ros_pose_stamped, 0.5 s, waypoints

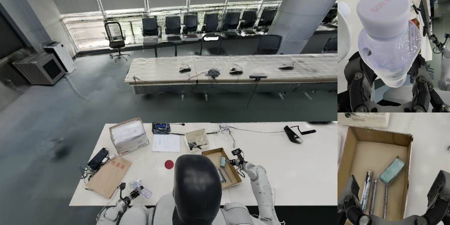R 450 -444 176, 73 32 -60, 38 -92 -2, 120. L 212 315 151, 70 -62 -34, 3 -45 89, 64. Camera -53 70 1305, 68 2 -73, 1 -100 -2
right_pose: {position: {x: 0.4498, y: -0.4442, z: 0.1757}, orientation: {x: -0.879, y: -0.171, z: -0.435, w: 0.095}}
right_gripper: {position: 0.1202}
left_pose: {position: {x: 0.2119, y: 0.3151, z: 0.1509}, orientation: {x: 0.791, y: 0.210, z: 0.317, w: 0.479}}
left_gripper: {position: 0.0636}

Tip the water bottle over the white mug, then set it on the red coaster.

left_pose: {position: {x: 0.2164, y: 0.3158, z: 0.1543}, orientation: {x: 0.816, y: 0.070, z: 0.397, w: 0.413}}
left_gripper: {position: 0.0232}
